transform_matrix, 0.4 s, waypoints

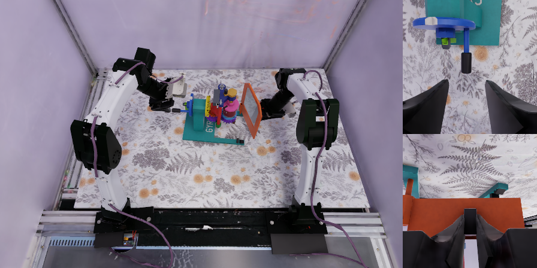R 405 -193 79, -10 38 -92, -96 -27 0, 14. L 389 147 206, 12 -61 -78, -97 8 -21, 45. Camera -194 15 965, 51 2 -86, 1 -100 -1
right matrix: 0.252 -0.962 -0.105 0.405 -0.883 -0.273 0.383 -0.193 -0.397 -0.004 -0.918 0.079; gripper: 0.014
left matrix: -0.194 -0.973 0.121 0.389 -0.786 0.080 -0.613 0.147 0.587 -0.214 -0.781 0.206; gripper: 0.045

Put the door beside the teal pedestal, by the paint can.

right matrix: 0.247 -0.964 -0.103 0.406 -0.884 -0.267 0.384 -0.193 -0.397 -0.004 -0.918 0.067; gripper: 0.000
left matrix: -0.194 -0.973 0.122 0.389 -0.786 0.080 -0.612 0.146 0.586 -0.215 -0.781 0.206; gripper: 0.044
